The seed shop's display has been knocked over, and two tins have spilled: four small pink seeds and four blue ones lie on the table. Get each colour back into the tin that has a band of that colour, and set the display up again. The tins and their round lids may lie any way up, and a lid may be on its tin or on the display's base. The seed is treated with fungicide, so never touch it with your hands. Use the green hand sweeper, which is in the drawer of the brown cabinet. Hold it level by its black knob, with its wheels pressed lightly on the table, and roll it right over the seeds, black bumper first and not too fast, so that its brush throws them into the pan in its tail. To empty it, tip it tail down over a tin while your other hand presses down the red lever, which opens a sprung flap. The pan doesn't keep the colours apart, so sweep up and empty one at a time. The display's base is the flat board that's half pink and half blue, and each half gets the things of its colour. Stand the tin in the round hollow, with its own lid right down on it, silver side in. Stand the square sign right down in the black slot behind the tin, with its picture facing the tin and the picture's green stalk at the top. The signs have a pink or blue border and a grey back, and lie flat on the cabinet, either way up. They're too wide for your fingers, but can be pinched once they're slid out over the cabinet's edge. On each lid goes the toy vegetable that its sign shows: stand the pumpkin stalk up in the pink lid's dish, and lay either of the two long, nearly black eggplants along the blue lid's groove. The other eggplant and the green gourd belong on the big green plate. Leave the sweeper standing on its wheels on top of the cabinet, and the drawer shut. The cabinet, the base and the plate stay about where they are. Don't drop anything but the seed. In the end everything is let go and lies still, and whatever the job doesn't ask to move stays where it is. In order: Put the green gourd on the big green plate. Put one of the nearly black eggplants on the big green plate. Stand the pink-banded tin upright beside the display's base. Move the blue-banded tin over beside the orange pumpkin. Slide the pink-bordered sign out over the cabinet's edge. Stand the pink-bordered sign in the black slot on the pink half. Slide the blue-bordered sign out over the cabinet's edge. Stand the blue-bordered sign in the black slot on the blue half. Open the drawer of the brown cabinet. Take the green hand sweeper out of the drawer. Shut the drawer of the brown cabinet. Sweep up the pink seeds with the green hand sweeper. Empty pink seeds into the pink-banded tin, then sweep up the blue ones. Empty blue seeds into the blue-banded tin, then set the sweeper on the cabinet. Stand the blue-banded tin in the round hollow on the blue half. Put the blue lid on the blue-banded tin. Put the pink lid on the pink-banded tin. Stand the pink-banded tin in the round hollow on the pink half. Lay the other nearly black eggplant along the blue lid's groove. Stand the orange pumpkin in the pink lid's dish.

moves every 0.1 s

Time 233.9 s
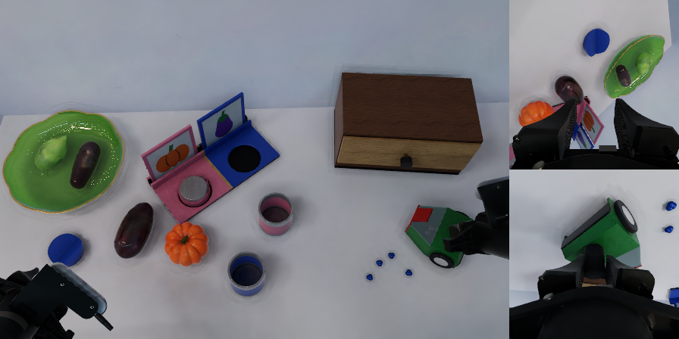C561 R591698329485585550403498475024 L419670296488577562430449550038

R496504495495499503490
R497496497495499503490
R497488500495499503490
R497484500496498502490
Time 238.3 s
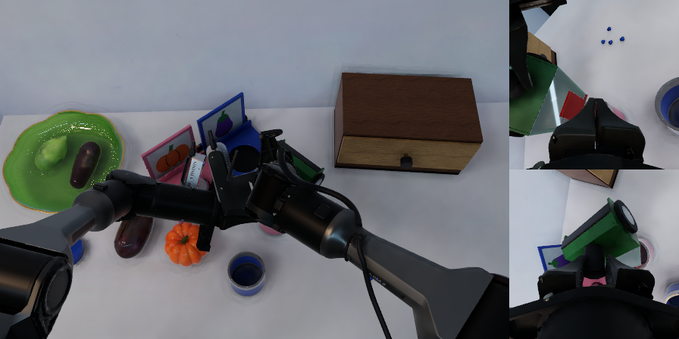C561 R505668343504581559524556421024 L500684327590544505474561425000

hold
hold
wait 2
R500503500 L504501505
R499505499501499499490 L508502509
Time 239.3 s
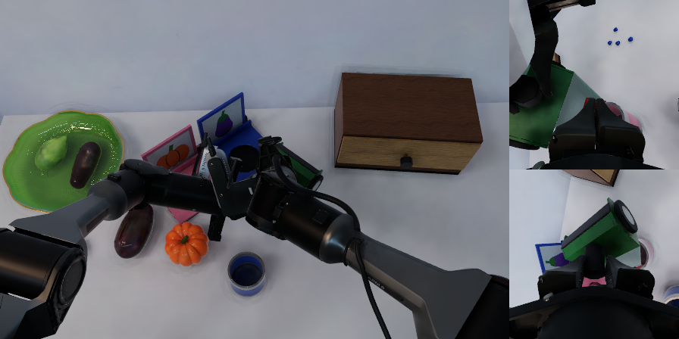C561 R505671343503580560527557422024 L505684332590543503473562427000

L508501512
L506502511
L503503508
L500503505
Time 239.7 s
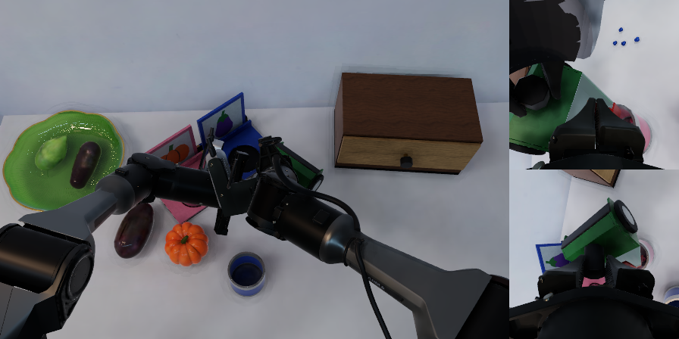C561 R505671343503580560527557423024 L507684334591542503474562426000

L499503504
L499503504
L498503504
L498504503
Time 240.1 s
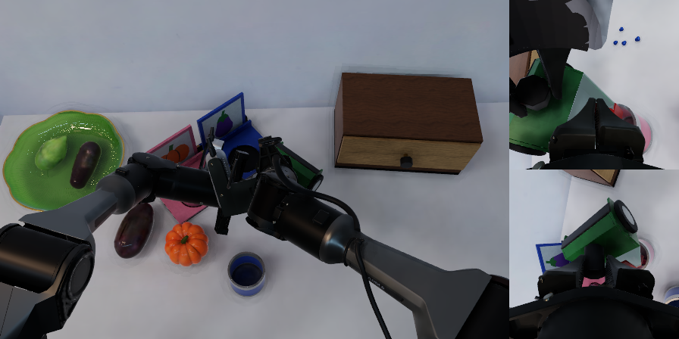C561 R505671343503580560527558423024 L507684334591542503474562426000

L498503503
L498503503
L499502502
L499502502
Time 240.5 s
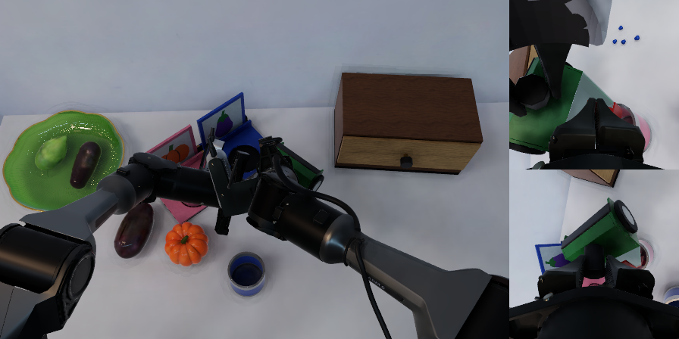C561 R505671343503580560527557423024 L507684334590543504474562426000

L499501501
hold
hold
hold
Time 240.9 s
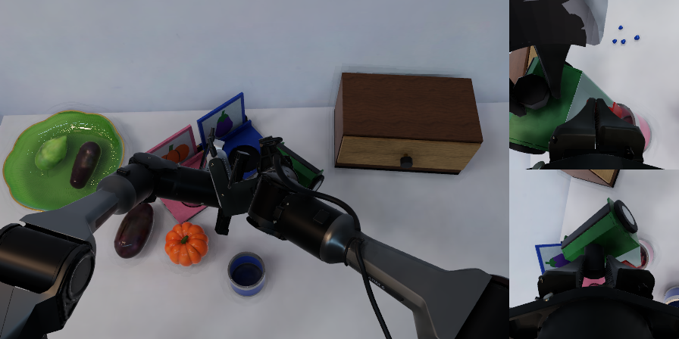C561 R506671343503580560527557422024 L507684334590543504473562426000

hold
hold
hold
R499499500 L495501496
L490501492
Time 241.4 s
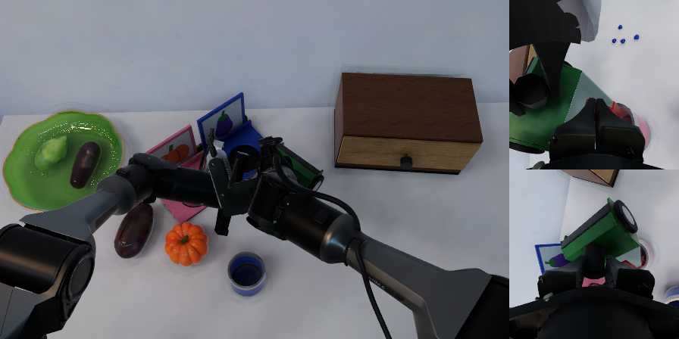C561 R505671343503580560526557422024 L506685334590544504473561426000

R500498500 L482503484
R500497501 L477502478
R501497501 L467502476499500503500
R502497500 L459501477497499507500
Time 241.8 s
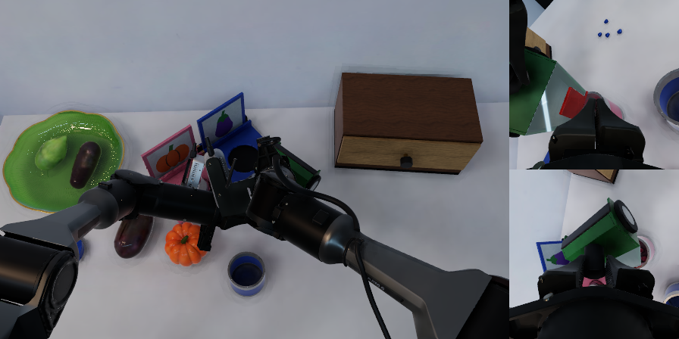C561 R504670343502580560526558422024 L498688328588548505472559424000

R505490501 L445496475501499515500
R506483501 L436494472506500521500
R508483501498504502490 L431490470514503527500
R510487500496508505490 L430487468520505529500
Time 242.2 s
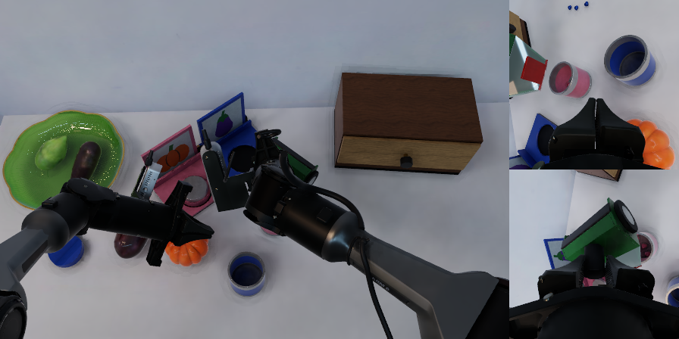C561 R503665342499580560523558422024 L476686320573568512458557430000

R511496498492516514490 L432485468524507531500
R513502498489523522490 L434485469525508532500
R513504498487528528490 L436485470525509533500
R510502499487529530490 L436485471525508534500
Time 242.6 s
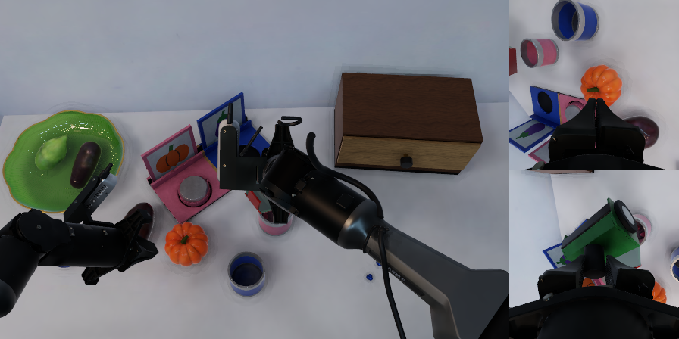C561 R505664341492586551490550414024 L454680310546584529431554452000

R506500500487530531490 L437485472524507534500
R504499500487530532490 L438484472524506535500
R506501498485530531490 L442485474521505535500
R508502496483530530490 L445485475520504534500
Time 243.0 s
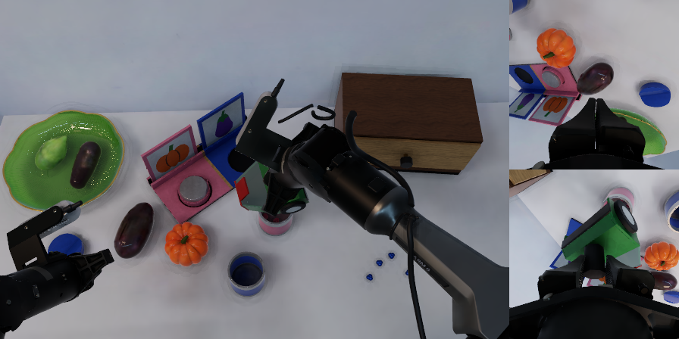C561 R507663341477588542448525418024 L434675302514585551411533469000

R513505492481530529490 L453488479515502529500
R516506489480529529490 L461490482512501525500
R530515477485516521490 L473493487508500518500
R542522466491503513490 L481496490505500513500
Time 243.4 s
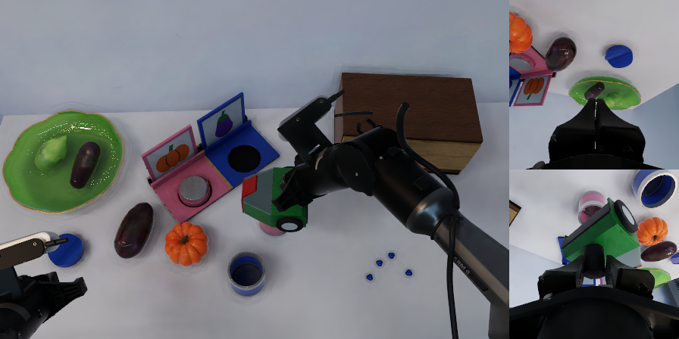C561 R515666334463587532426493433024 L422670297493577563404512474000

R549534460496493505490 L489498494502500507500
R551541459499490502490 L495500496
R545548465501492500490 L498501497
R541552470503494500490 L499502497
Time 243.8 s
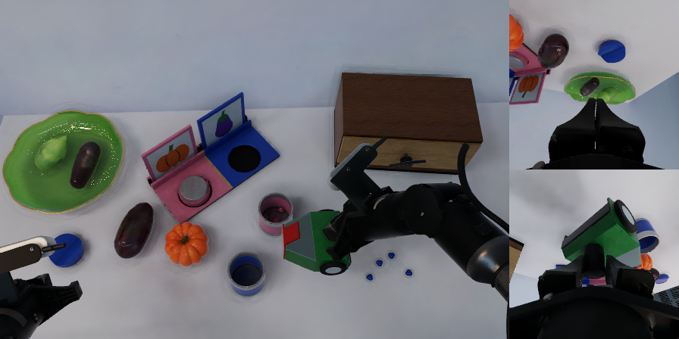C561 R531679321458587526433490426024 L420670296490576564404510474000

R531547480506495499490 L499502497
R524540487507495498490 L499502497
R515528494507496497490 L499501498
R511519497505497498490 L499501498
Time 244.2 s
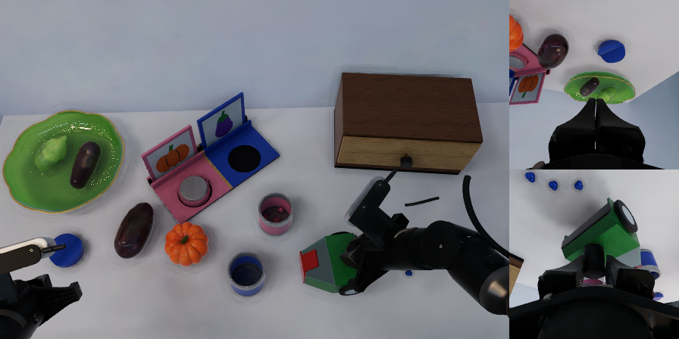C561 R537690316457586529439497421024 L420670296490576564404509474000

R507511499 L500501498
R505507499 L500501499
R504506498 L500502499
R504506497498502500490
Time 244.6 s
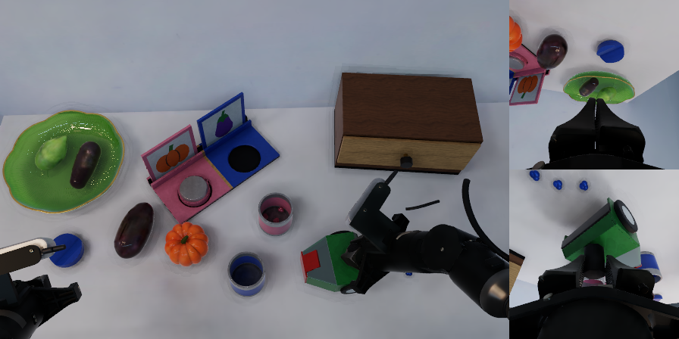C561 R538690317457585531440500420024 L420670295490576564404509474000

R504507497497502500490
R504507497497502500490
R504506497498502500490
R503505497
R501503498
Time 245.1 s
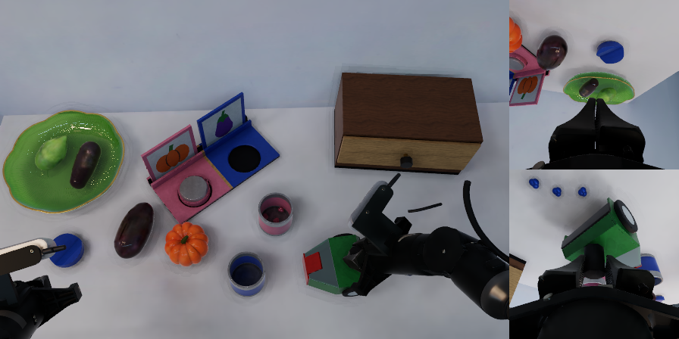C561 R539691316458585531439498421024 L420670295490576564404509474000

hold
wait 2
R501500503500504501490
R503500506500508502490
R503500507500510502490
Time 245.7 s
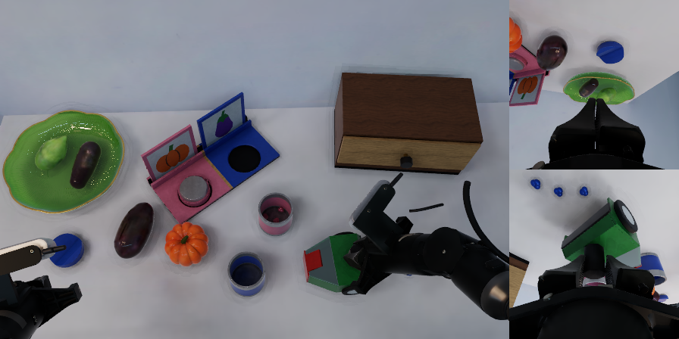C561 R539691317458585533436498423024 L420670295490576564404509474000

R504501507500511502490
R502501505500507501490
R501501502500503500490
hold
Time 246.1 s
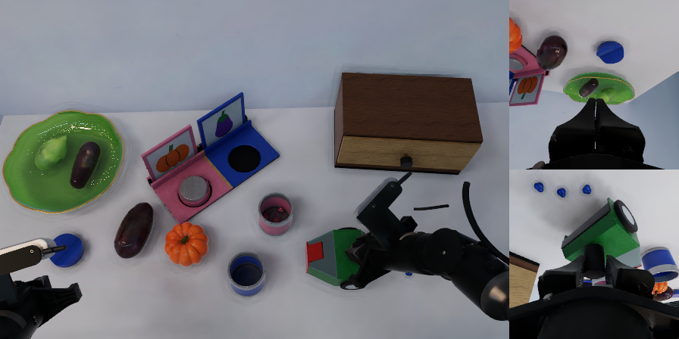C561 R540691319460584537430497429024 L420670295490576564404509474000

hold
hold
hold
R499506499
R499510499
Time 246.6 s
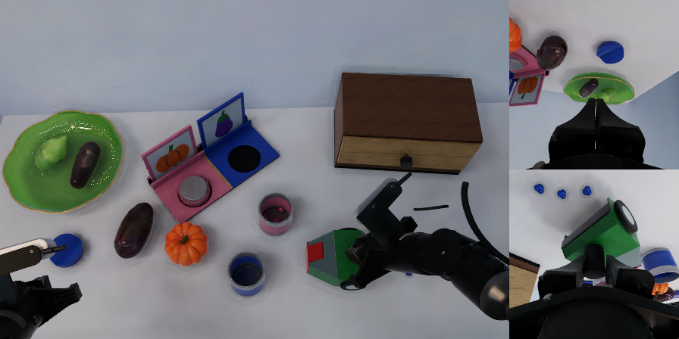C561 R541692318461584536429498429024 L420670295490576564404509474000

R499514499
R498516498499500501490
R499514497499499500490
R499512496498499500490
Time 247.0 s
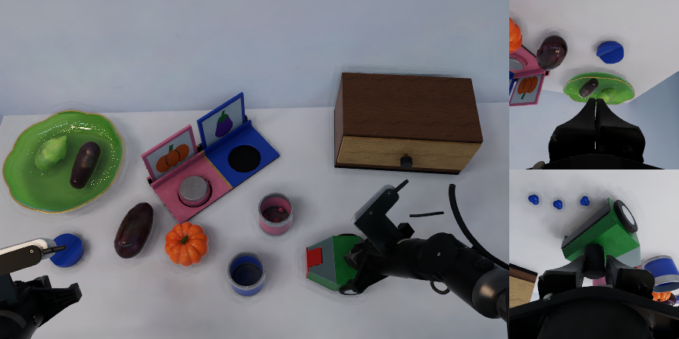C561 R541697318461585535429497429024 L420670295490576564404509474000

R500510494
R500510493497499500490
R501513491496499499490
R501514490495499499490
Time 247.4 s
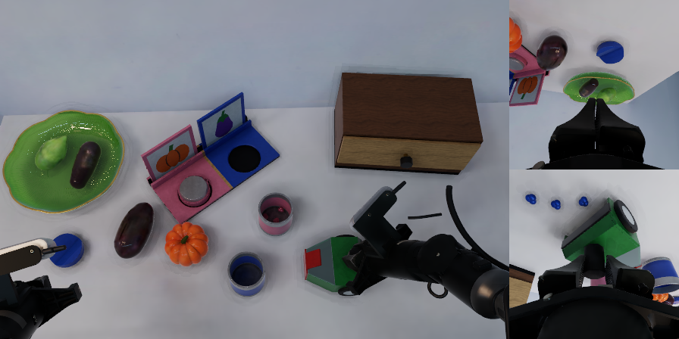C561 R540698318460584536430497428024 L420670295490576564404509474000

R502514490495499499490
R502514490495499499490
R503514490495500498490
R503514490495500498490
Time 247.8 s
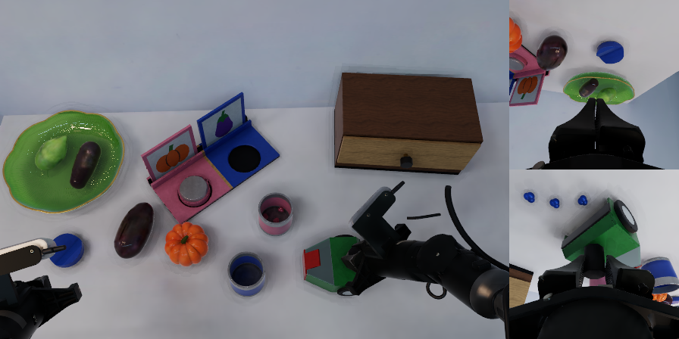C561 R540698318459584536431497428024 L420670295490576564404509474000

R510514490494500499490
R516513490494500499490
R524513490495501499490
R528513490495501499490
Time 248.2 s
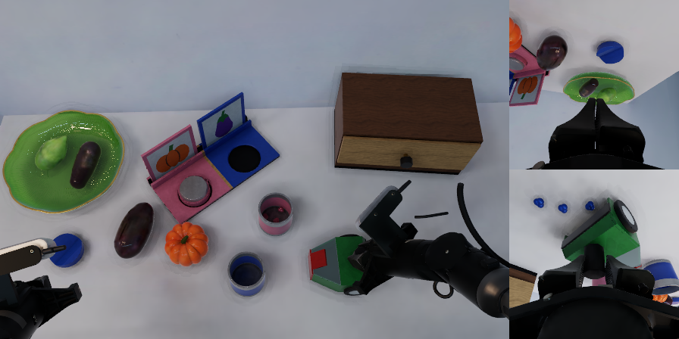C561 R543698318459584535432497427024 L420670295490576564404509474000

R530513489495501499490
R530513489495501499490
R530513489495501499490
R530513488495500499490
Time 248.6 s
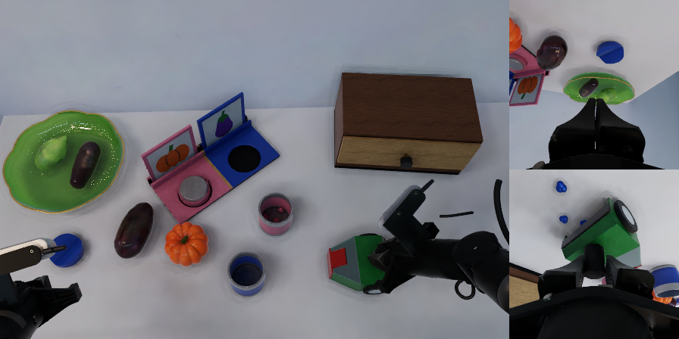C561 R552698318459584535431497428024 L420670295490576564404509474000

R530513488495500499490
R529513488495500499490
R528513488495500499490
R528512488495499499490
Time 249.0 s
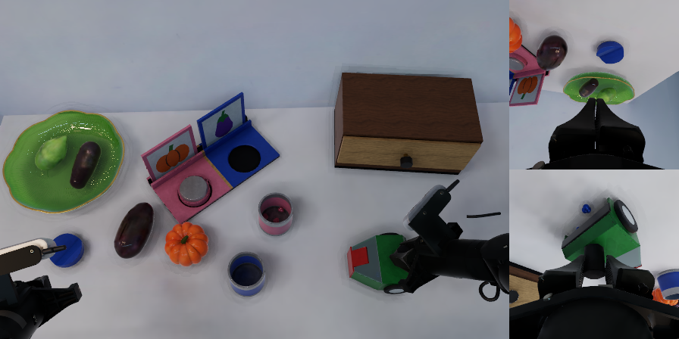C561 R562698319460584537429498429024 L420670295490576564404509474000

R527512488495498499490
R526511489495498500490
R524510489496498500490
R524510489496497500490
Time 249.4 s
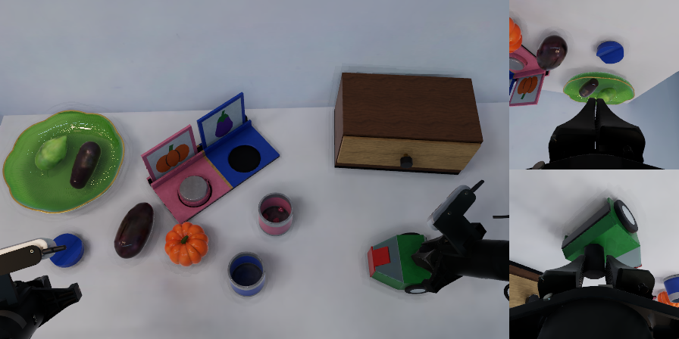C561 R571698319461584537429498430024 L420670295490576564404509474000

R524510489496497500490
R525510489495497500490
R524510489495497500490
R524510489496497500490
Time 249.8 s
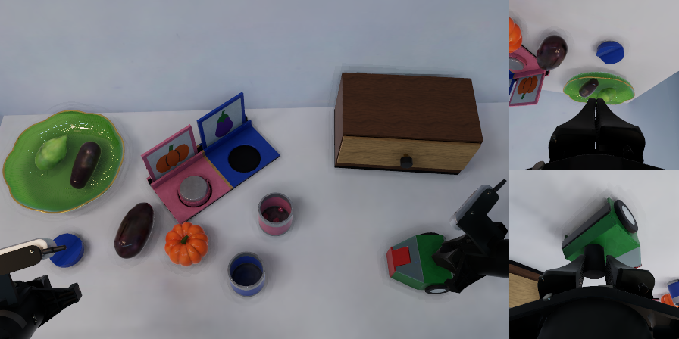C561 R580698319461584537429499430024 L420670295490576564404509474000

R520510490496497500490
R515510490496497501490
R508511490495497501490
R503511490495498500490
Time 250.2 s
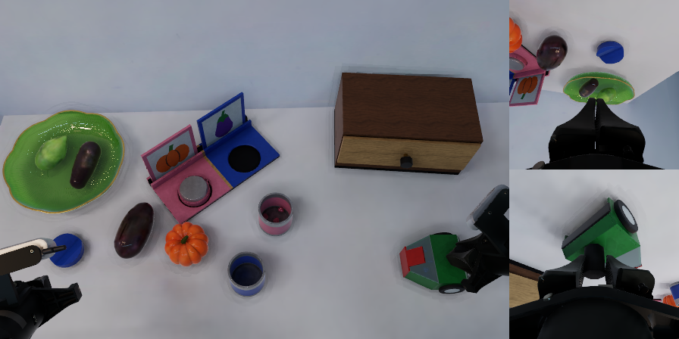C561 R585698319461584537429498429024 L420670295490576564404509474000

R499511490495498500490
R499511490495498501490
R499512490495498501490
R499512490495498500490
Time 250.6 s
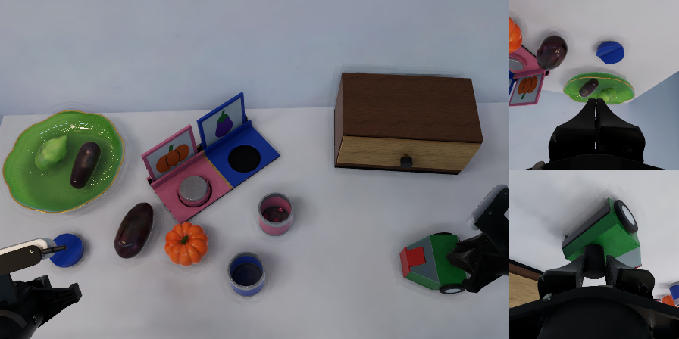C561 R585698319461584537430498429024 L420670295490576564404509474000

R498511490495498500490
R498512490495498501490
R498512490495499501490
R499512490495498500490
R499512490495498500490
R498512490495498501490
R498512490495498501490
R498507493495498500490
R498502497495498500490
R498495498495499501490
R497488499496499501490
